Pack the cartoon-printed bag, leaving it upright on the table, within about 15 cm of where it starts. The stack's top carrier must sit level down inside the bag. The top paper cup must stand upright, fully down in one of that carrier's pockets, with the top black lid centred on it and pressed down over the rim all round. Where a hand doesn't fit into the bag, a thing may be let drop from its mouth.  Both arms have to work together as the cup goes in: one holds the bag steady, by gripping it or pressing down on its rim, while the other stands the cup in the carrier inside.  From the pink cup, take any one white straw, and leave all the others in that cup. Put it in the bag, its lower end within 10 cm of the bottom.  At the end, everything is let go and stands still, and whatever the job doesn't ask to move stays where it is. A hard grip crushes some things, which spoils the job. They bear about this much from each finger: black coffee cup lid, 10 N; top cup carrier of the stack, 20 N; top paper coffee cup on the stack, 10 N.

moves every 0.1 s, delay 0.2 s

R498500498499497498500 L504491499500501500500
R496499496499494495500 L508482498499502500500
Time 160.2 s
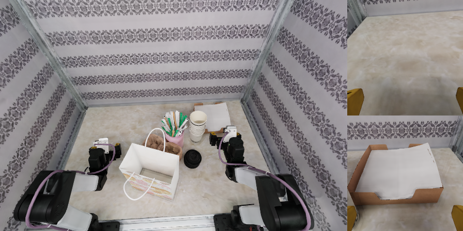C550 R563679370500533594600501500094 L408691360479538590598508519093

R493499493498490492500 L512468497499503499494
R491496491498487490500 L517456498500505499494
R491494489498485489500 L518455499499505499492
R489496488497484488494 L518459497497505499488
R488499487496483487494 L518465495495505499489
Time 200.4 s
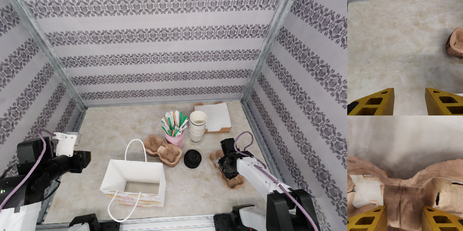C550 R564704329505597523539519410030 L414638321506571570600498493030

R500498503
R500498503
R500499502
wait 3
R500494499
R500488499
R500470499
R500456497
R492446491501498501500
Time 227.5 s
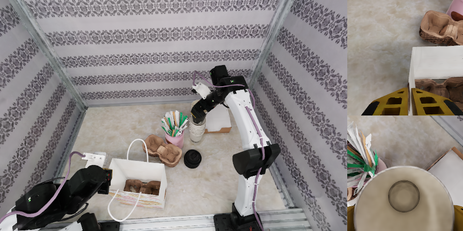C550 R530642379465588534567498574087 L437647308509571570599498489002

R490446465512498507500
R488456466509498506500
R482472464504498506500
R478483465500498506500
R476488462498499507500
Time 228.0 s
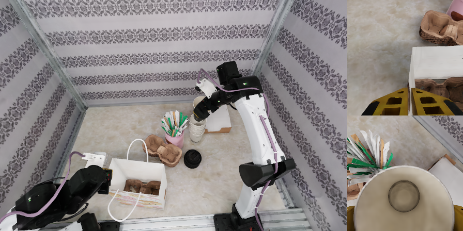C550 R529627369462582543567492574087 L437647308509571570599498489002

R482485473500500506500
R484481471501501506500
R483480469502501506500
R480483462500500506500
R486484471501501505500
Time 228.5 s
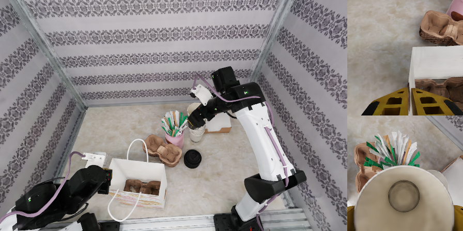C550 R522625356457582539565498576087 L437647308509571570599498489002

R488483473501502505500
R487485471500503504500
R482486464500502504500
R488487471500502504500
R491486471500503504500
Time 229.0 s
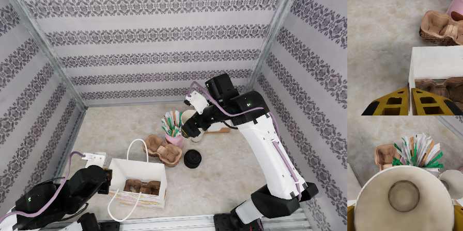C550 R514621343452580536562502578087 L437647308509571570599498489002

R490486471500503504500
R484487464499502504500
R489488472499502504500
R492487473499504504500
R491487472499505504500
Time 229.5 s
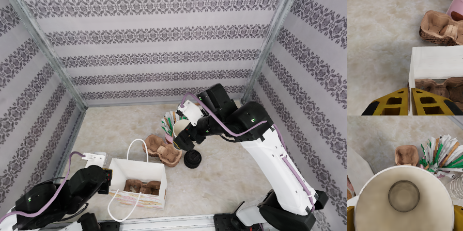C550 R507618329448579533559505580087 L437647308509571570599498489002

R485486464499503504500
R491486474500504504500
R491485477501505504500
R487483477501506505500
R481481471502504506500
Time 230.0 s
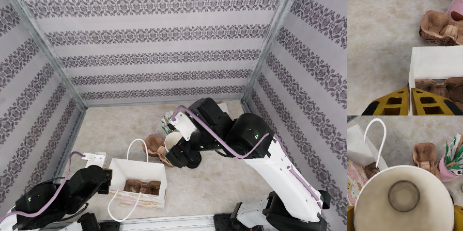C550 R501617316446579529558509581087 L437647308509571570599498489002

R475482476502505506500
R470486484502507505500
R466490489501507504500
R461498494501507502500
R459502497501507501500
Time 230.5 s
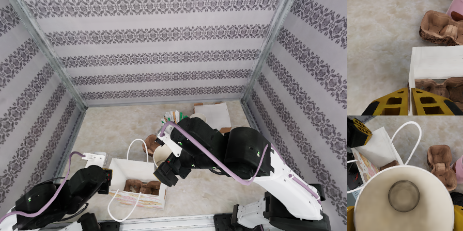C550 R492614302443577528555511582087 L437647308509571570599498489002

R463501500501507501500
R468510504500506498500
R475520507499506495500
R483518508500505495500
R487522507499504493500
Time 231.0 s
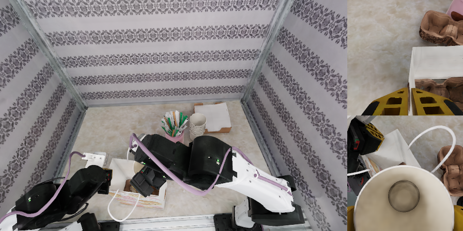C550 R478619298447580528558510581087 L437647308509571570599498489002

R490526506499503491500
R491528506498502490500
R494529506498502490500
R497525505499502491500
R499522505499502493500
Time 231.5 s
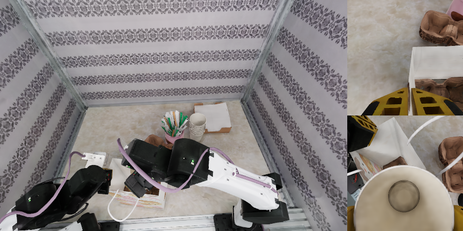C550 R474628299456586526560507579087 L437647308509571570599498489002

R498517505499502495500
R498514505500502496500
R497510505
R496509505
R496508506501502500500
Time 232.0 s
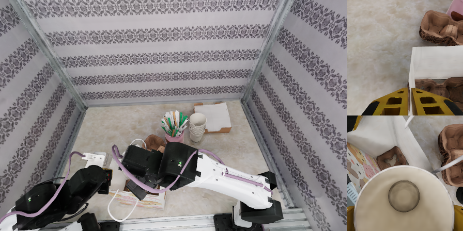C550 R475635299464590525561503579087 L437647308509571570599498489002

R495503506501502502500
R495498506501502504500
R495495505502502504500
R495492505502501505500
R496490505502501505500
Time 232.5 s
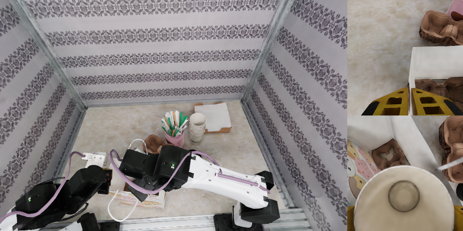C550 R476641299469592524561500579087 L437647308509571570599498489002

R496491505502502505500
R497491504502501505500
R497491504501501504500
R499492503501501503500
R500494503
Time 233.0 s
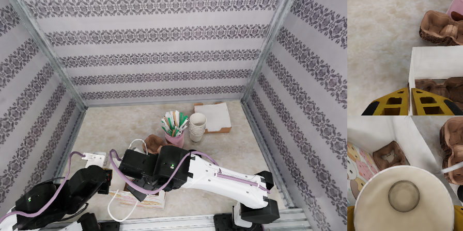C550 R475641299468592524561501579087 L437647308509571570599498489002

R500494502
R500494502
R500494501
R500495501
R500497501
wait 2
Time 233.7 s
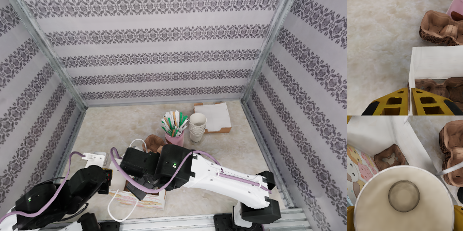C550 R474639299465590525561502579087 L437647308509571570599498489002

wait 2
R500502501
R500503501
R501505502
R501508503
R501511503
R501515503
R500514502
R499512501
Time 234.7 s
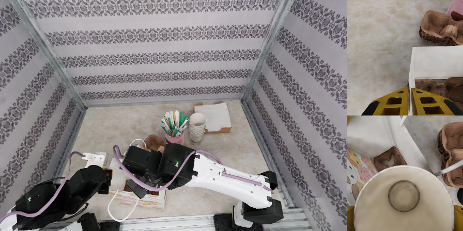C550 R475639300464590525562503578087 L437647308509571570599498489002

R499509500
R500509499
R501509499
R501509498
R501508499
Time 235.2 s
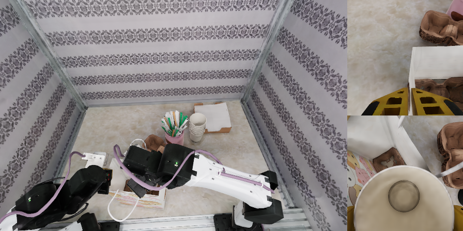C550 R474640301464590526563503578087 L437647308509571570599498489002

R500505499
R500502499
hold
hold
hold
